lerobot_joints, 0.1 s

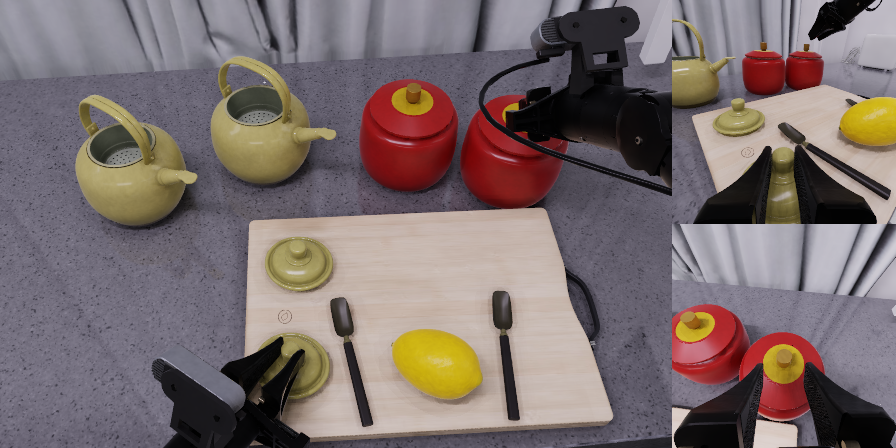R joints 4 100 -88 1 31 -2, 514 -247 162, 78 9 -62, 11 -99 0, 37. L joints -40 88 -17 0 -58 -1, 285 59 60, 77 -62 -16, -63 -78 2, 19. Camera 15 32 641, 59 -5 -80, -9 -100 0
{"right_j1.pos": 4.5, "right_j2.pos": 99.5, "right_j3.pos": -88.5, "right_j4.pos": 0.9, "right_j5.pos": 30.6, "right_j6.pos": -1.8, "right_grip.pos": 37, "left_j1.pos": -39.5, "left_j2.pos": 87.9, "left_j3.pos": -17.2, "left_j4.pos": 0.5, "left_j5.pos": -58.1, "left_j6.pos": -0.8, "left_grip.pos": 19}

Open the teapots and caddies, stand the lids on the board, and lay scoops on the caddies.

{"right_j1.pos": 4.5, "right_j2.pos": 99.5, "right_j3.pos": -88.5, "right_j4.pos": 0.9, "right_j5.pos": 30.6, "right_j6.pos": -1.8, "right_grip.pos": 38, "left_j1.pos": -39.5, "left_j2.pos": 87.9, "left_j3.pos": -17.2, "left_j4.pos": 0.5, "left_j5.pos": -58.1, "left_j6.pos": -0.8, "left_grip.pos": 17}
